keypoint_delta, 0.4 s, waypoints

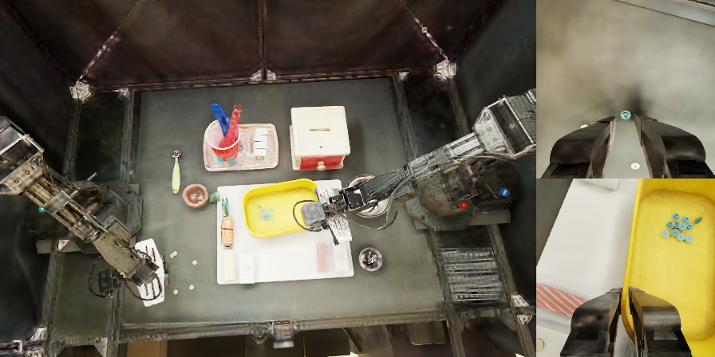R 105 925 220, -53 83 -16, -32 -2 95, 5. L -277 960 100, 0 100 0, -28 0 96, 19. Camera 976, -1 93 36, 100 1 0

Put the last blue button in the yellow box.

R500500500498500505502500495 L499507499499500502499500502
